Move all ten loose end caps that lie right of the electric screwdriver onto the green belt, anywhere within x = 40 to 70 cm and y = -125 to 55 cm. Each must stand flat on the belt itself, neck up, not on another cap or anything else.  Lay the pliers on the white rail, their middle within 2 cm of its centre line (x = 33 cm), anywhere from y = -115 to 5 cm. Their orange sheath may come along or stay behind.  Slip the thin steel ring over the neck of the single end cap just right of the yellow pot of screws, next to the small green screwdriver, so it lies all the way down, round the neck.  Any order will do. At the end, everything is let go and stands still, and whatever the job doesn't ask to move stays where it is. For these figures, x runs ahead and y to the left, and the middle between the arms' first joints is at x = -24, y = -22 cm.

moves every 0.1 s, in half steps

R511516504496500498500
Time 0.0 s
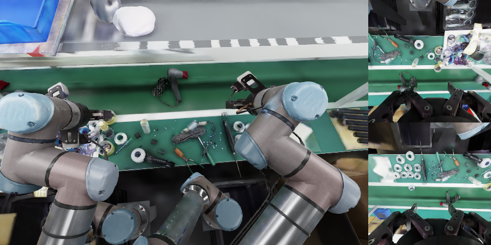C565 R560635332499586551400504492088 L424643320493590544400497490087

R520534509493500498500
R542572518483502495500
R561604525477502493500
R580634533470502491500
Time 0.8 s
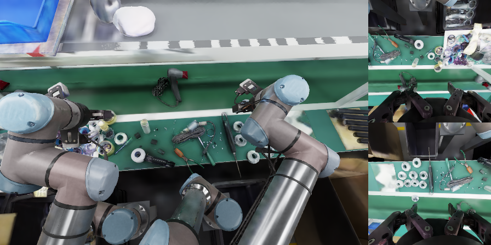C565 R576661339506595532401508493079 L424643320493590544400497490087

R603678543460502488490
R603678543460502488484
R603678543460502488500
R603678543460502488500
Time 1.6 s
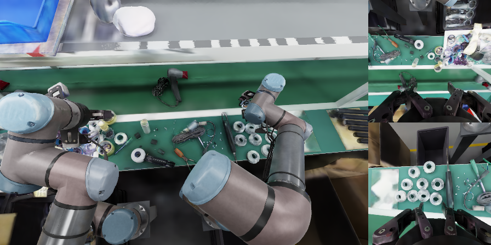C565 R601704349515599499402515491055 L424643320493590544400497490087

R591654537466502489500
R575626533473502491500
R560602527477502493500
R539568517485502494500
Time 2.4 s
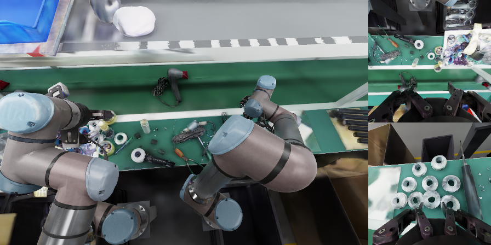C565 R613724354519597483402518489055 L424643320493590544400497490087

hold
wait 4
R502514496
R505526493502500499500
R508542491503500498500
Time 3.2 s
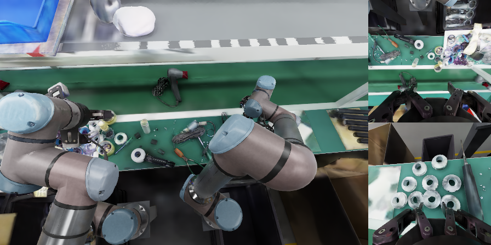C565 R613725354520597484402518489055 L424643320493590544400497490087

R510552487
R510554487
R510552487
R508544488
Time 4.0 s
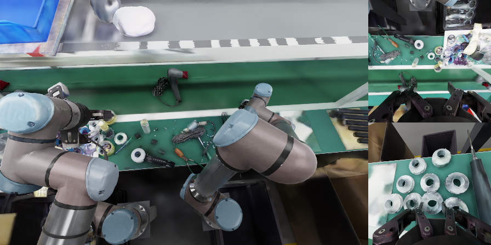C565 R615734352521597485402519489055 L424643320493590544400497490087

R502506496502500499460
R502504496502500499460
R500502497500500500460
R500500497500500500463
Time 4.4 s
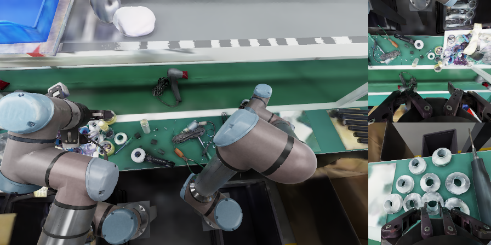C565 R615735352521597485403520489032 L424643320493590544400497490087

R500500497500502500469
R500500497500502500469
R500500497500502500469
hold
hold
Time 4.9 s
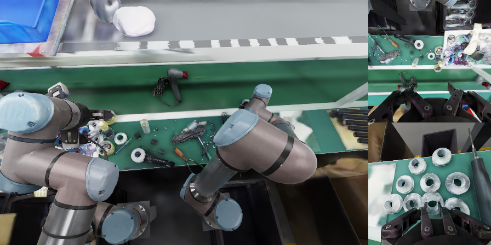C565 R615735352521597485403520489032 L424643320493590544400497490087

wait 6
R500484500
R500470500
R494446512501500502490
R491428527504500505490
R475432571509500511490
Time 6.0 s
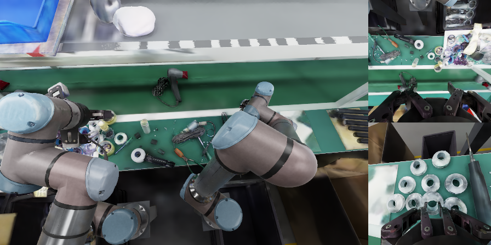C565 R615730353520597485402519489032 L424643320493590544400497490087

R460444611513500520490
R444464652518500526490
R432484682523500533490
R426498699522500531490
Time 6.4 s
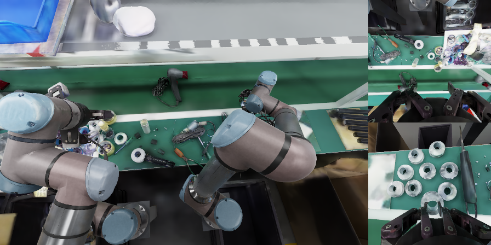C565 R610725366513599491401512490032 L424643320493590544400497490087

R422506710521500529490
R421510716515500522490
R420514717508500514490
R420514717505500509490
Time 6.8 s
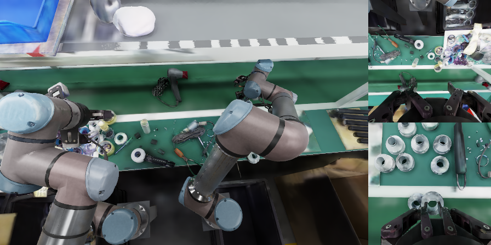C565 R601726395501600499400501491032 L424643320493590544400497490087

R419516716
R423518702
R427522688
R438536657
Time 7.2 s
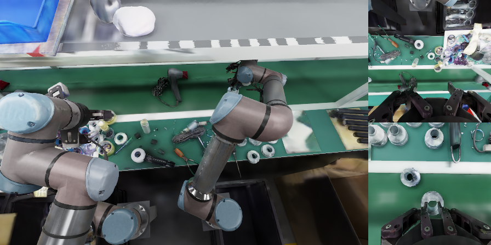C565 R593728417500600500400500491032 L424643320493590544400497490087

R448548628
R465554587
R477556554
R485542530500500500523
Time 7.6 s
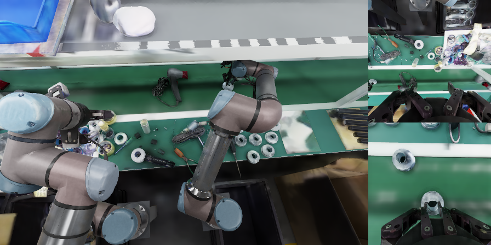C565 R587735431500600500400500491032 L424643320493590544400497490087

R491528515500500500523
R493516508500500500523
R497508505500500500523
R497504502500500500514
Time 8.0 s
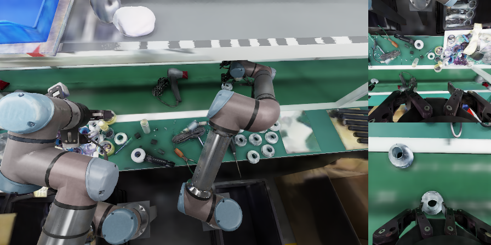C565 R587737432500600500400500491055 L424643320493590544400497490087

hold
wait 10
R502482499
R503466498
R521452478
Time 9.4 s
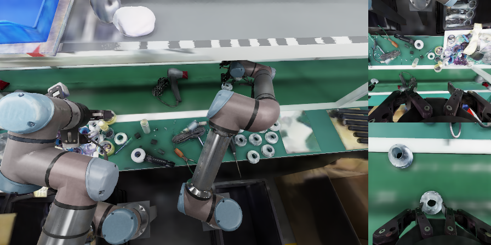C565 R586736432500600499400500491055 L424643320493590544400497490087

R539442459
R571448423
R596458390497500500500
R616466367493500498500
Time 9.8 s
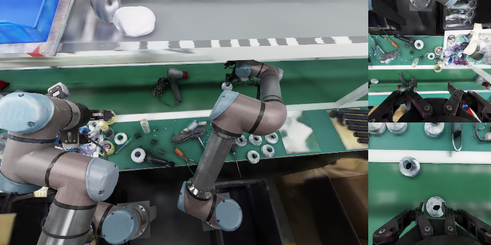C565 R592730426500600500400500491055 L424643320493590544400497490087

R629474354489500496500
R626480353488500494500
R620482361488500494500
R600486385489500496500
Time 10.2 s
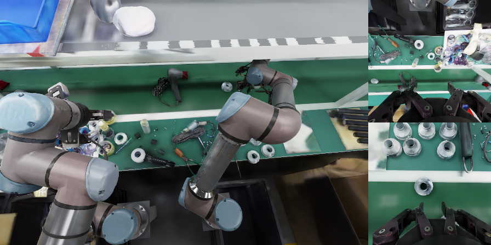C565 R607727409501600495400501491055 L424643320493590544400497490087

R579490406492500496500
R553494438493500498500
R533496461
R518498478
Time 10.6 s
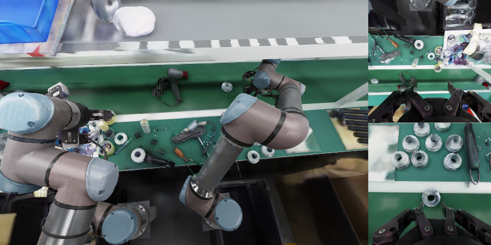C565 R616726399503600492400502491055 L424643320493590544400497490087

R510500490
R505500493
hold
hold
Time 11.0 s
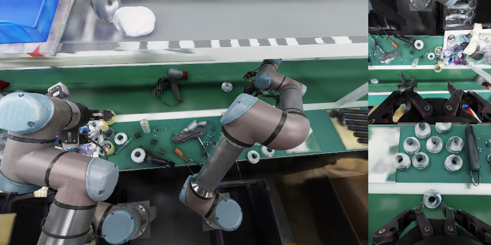C565 R617726398503600491400502491055 L424643320493590544400497490087

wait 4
R500514500
R499526498504500502500
R499542496
R498554494505500503500
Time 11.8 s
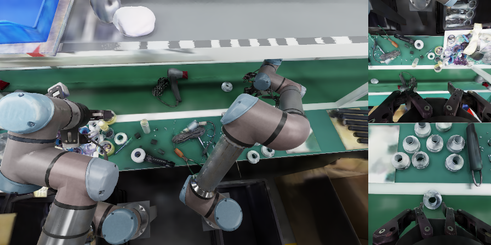C565 R617728397503600492400502491055 L424643320493590544400497490087

R498558494
R498558494
R499548496
R499540496
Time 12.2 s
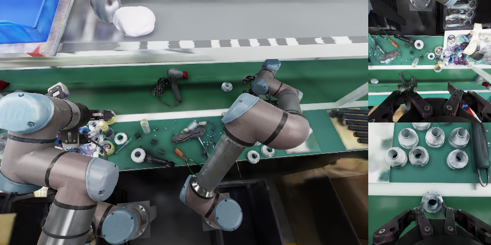C565 R617734397502600494400501491055 L424643320493590544400497490087

R498530497
R499520498
R499514498500500503460
R499510498500500503460
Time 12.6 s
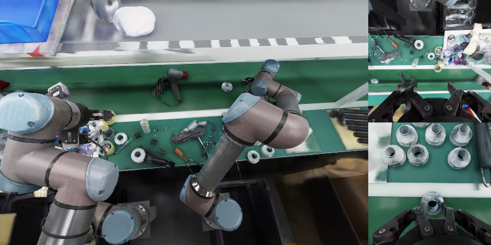C565 R617736396502600494400501491054 L424643320493590544400497490087

R499508498500500503460
R499506498498500501460
R498504501500500500463
R498504501500500500468
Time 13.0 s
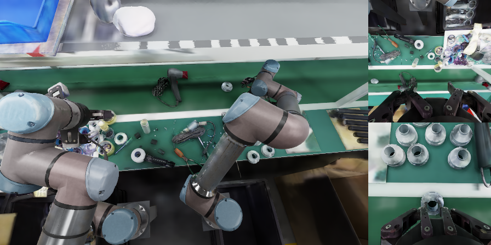C565 R617737396501600494400500491033 L424643320493590544400497490087

R498504501500500500468
R500504500500500500468
R499504498
R499504498
R499504498
R499504498
R499504498
R499504498
R499504498
R499504498
R499504498
R499504498
R499504498
R499504498
R499504498
R499504498
R499504498
R499504498
R499504498
R499490498
R499478498
R490456503
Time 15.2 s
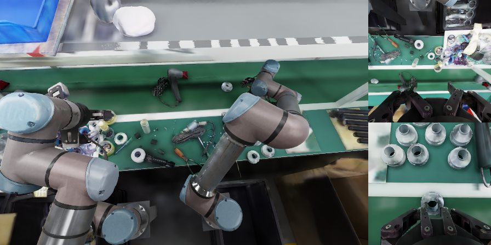C565 R617736396501600494400500491033 L424643320493590544400497490087

R483434511
R452430536506500501490
R420436554508500501490
R385456577511500501490
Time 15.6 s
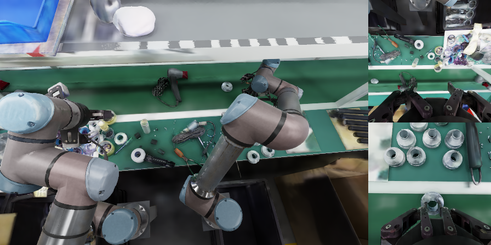C565 R612730399500600495400500491033 L424643320493590544400497490087

R357474593511500501490
R339488606511500501490
R328500614508500501490
R325508614
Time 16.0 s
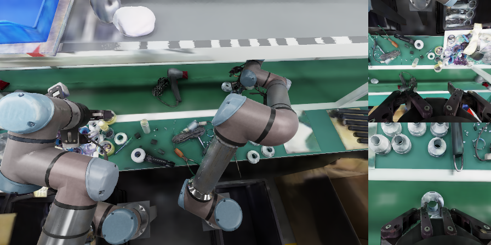C565 R594728411500600499400500491033 L424643320493590544400497490087

R323510615
R333514605
R345518598
R371532579
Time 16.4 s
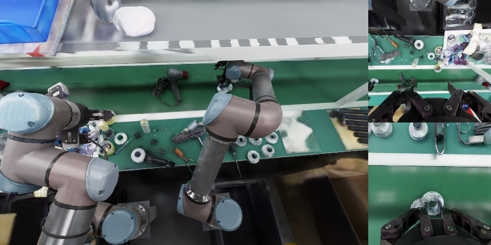C565 R577729422500600500400500491033 L424643320493590544400497490087

R396542565
R430548543
R456550528
R475538517500500500522
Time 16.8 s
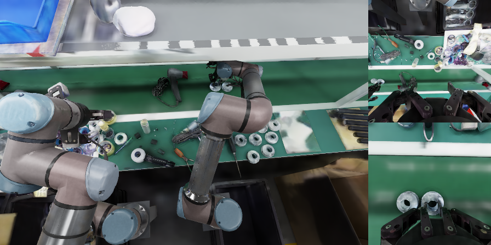C565 R565735430500600500400500491033 L424643320493590544400497490087

R487524510500500500522
R492512506500500500522
R495506504500500500522
R497502502500500500515
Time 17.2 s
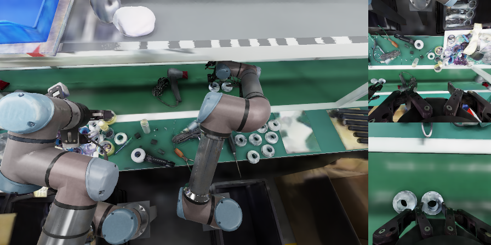C565 R564737430500600500400500491055 L424643320493590544400497490087

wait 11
R500484497
R502466496
R513456472
R524444447
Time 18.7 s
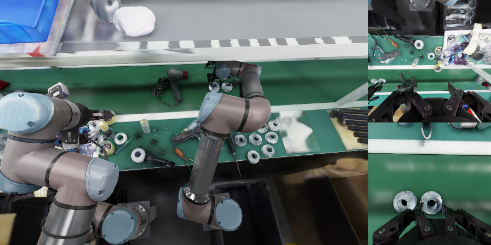C565 R564735429500600499400500491055 L424643320493590544400497490087

R544452404
R559464366
R571472341
R577480324
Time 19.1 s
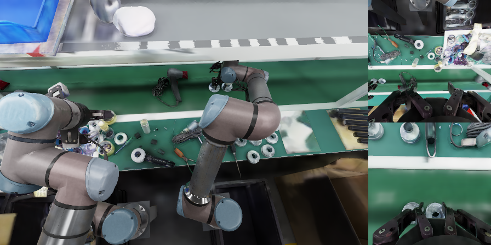C565 R570730416499600499400499491055 L424643320493590544400497490087

R581484316
R583486312
R583488309
R583488306
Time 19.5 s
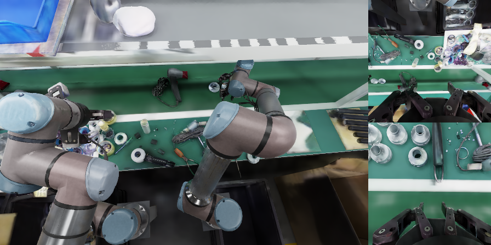C565 R580728393499600499400499491055 L424643320493590544400497490087

R583490306
R582490307
R577490321
R572492333
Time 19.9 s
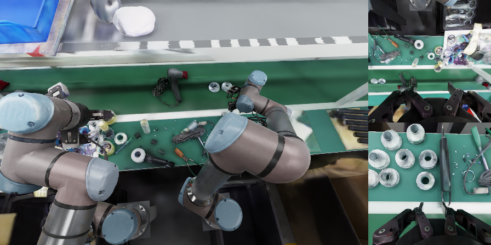C565 R589727373499600499400499491055 L424643320493590544400497490087

R558494364
R547494389
R531496427
R519496454
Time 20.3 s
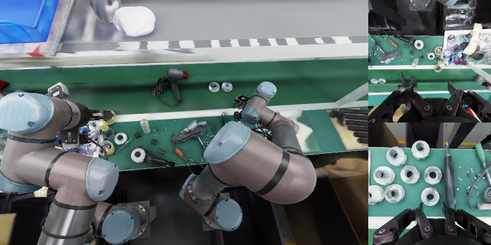C565 R596726357499600500400499491055 L424643320493590544400497490087

R511498476
R506498488
R505498493
R503498498
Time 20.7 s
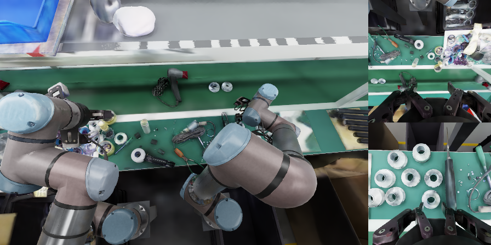C565 R597726354499600500400499491055 L424643320493590544400497490087

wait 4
R500514500
R500528500
R500544500
R500556500
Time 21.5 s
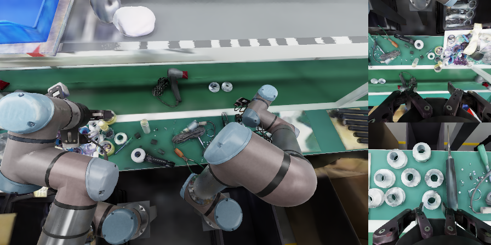C565 R597728354500600500400500491055 L424643320493590544400497490087

R500556500
R500554500
R500546500
R500538500
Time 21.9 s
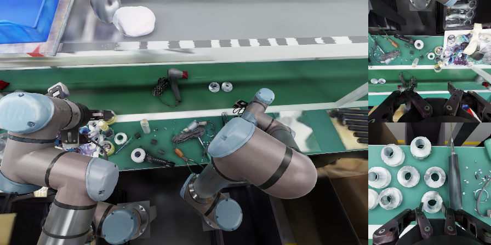C565 R597734354500600500400500491055 L424643320493590544400497490087

R499528498
R499518498
R499512498500500500460
R499508498500500500460
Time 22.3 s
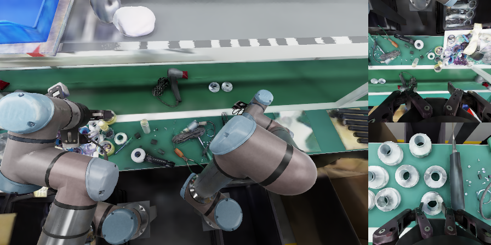C565 R597737354500600500400500491054 L424643320493590544400497490087

R500506500500500500460
R500504500500500500460
R500504500500500500463
R500502500500500500467
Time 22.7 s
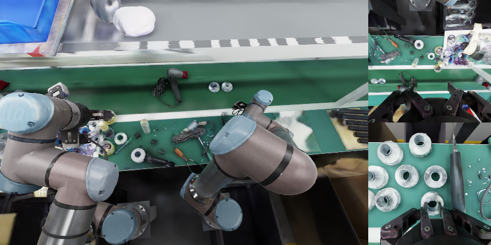C565 R597737354500600500400500491033 L424643320493590544400497490087

R500502500500500500467
R499502498500500500467
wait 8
R499488498
R499474498
R491450507
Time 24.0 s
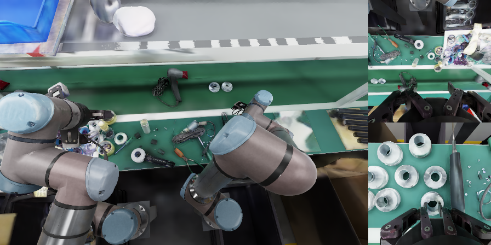C565 R597736354500600500400500491033 L424643320493590544400497490087

R487428518
R463428553
R440434581
R413456615
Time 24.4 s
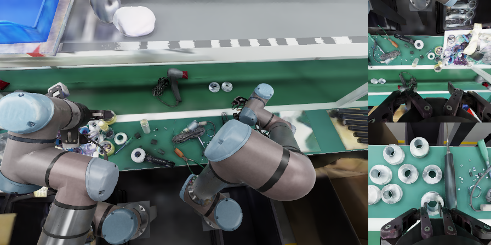C565 R593729359500600500400500491033 L424643320493590544400497490087

R393474642
R378490658
R370500667
R365504674
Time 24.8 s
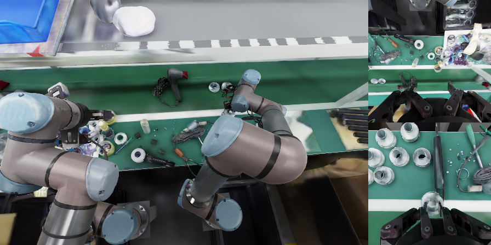C565 R580727377500600500400500491033 L424643320493590544400497490087

R363508675
R362508676
R361508675
R362510674
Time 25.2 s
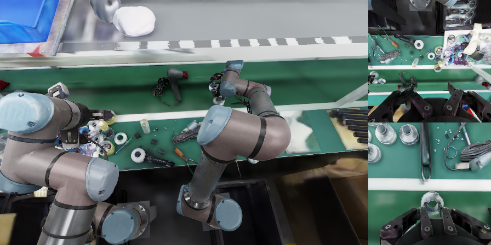C565 R565728398500600500400500491033 L424643320493590544400497490087

R361510672
R371514662
R379516650
R399530624
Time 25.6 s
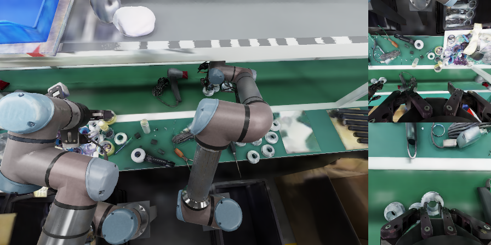C565 R550729418500600500400500491033 L424643320493590544400497490087

R416542600
R444550568
R464552541
R479540522498500501521
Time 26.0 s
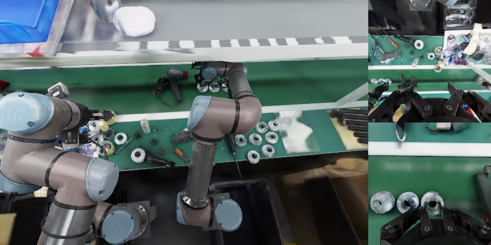C565 R542735427500600500400500491033 L424643320493590544400497490087

R487526513500500500521
R492514506500500500521
R494506505500500500521
R497502502500500500515
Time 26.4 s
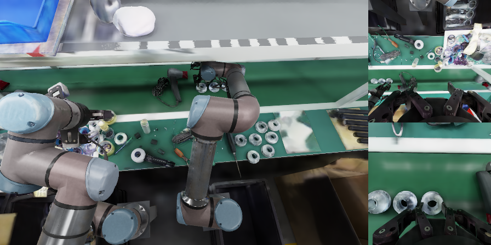C565 R541737428500600500400500491055 L424643320493590544400497490087

R496502501
hold
hold
hold
hold
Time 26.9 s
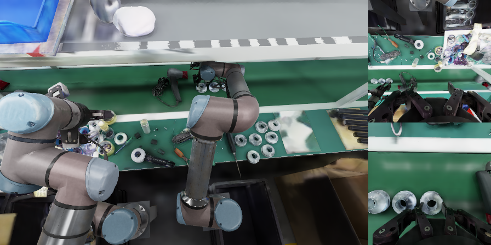C565 R541737428500600500400500491055 L424643320493590544400497490087

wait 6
R504480499
R508462497
R538450477
R568442461
R610452433
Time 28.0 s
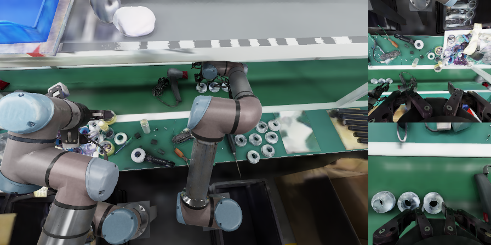C565 R544733426500600500400500491054 L424643320493590544400497490087

R642466412
R667476398
R679482388
R685486383
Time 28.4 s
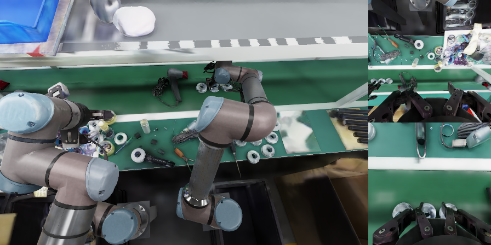C565 R563729415500600500400500491055 L424643320493590544400497490087

R689488380
R690490379
R690490379502500499500
R690492379502500496500
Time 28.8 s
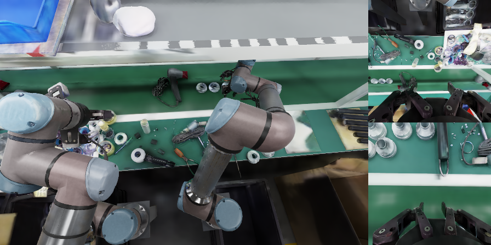C565 R583728402500600500400500491055 L424643320493590544400497490087

R690492379
R690492379503500495500
R690490379
R692490378502500493500
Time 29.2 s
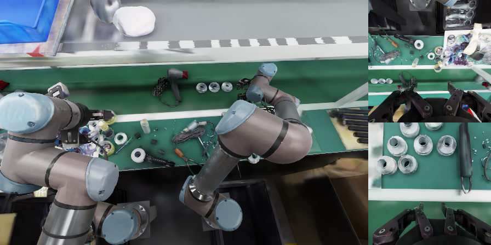C565 R609728386502600501400502491055 L424643320493590544400497490087

R692490378501500494500
R692490378501500494500
R692490378
R682492385502500496500
